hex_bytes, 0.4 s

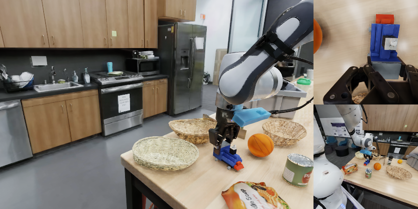R 243 361 586, 0 100 0, -86 0 -51, 49. Camera 402, 0 31 95, 100 -1 0

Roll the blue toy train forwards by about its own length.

9627F87FF7FF80D7FBE5B
